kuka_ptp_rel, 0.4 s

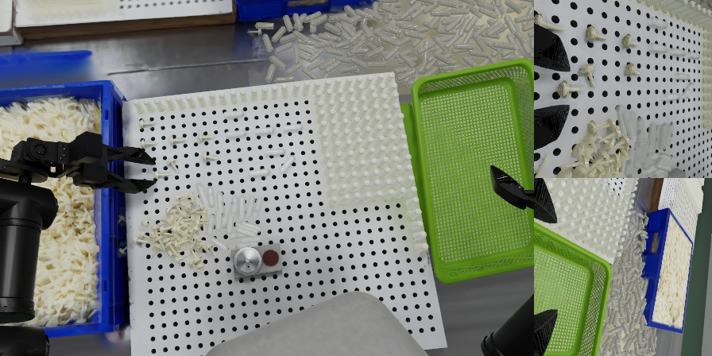R joints 4 -7 -47 -130 32 48 92, 375 -445 203, 76 30 -58, 36 -93 -1, 92. L joints -25 40 -21 -63 -3 -10 -82, 447 254 28, -1 -71 -71, -100 1 0, 38. Camera 188 20 998, 22 -2 -97, -9 -100 0

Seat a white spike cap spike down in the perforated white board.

L: PTP_REL {A1 -0.16, A2 -0.56, A3 -0.35, A4 1.38, A5 -0.39, A6 -1.03, A7 0.53}
L: GRIP(37.6)
